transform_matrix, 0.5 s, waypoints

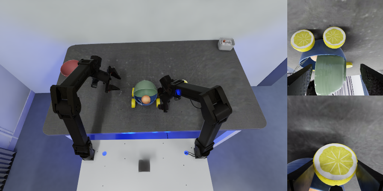R 298 -92 47, 11 36 -93, -99 0 -12, 57. L 383 146 141, 6 -67 -74, 99 -2 10, 69. Camera -163 -17 920, 51 2 -86, -1 -100 -2
right matrix: 0.045 -0.993 0.107 0.298 -0.932 -0.003 0.363 -0.092 -0.360 -0.116 -0.926 0.047; gripper: 0.057
left matrix: 0.087 0.994 0.062 0.383 0.741 -0.023 -0.671 0.146 -0.666 0.104 -0.739 0.141; gripper: 0.069

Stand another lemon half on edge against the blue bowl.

right matrix: 0.046 -0.993 0.105 0.299 -0.934 -0.005 0.358 -0.088 -0.355 -0.115 -0.928 0.038; gripper: 0.046
left matrix: 0.088 0.994 0.064 0.384 0.741 -0.023 -0.671 0.146 -0.665 0.106 -0.739 0.141
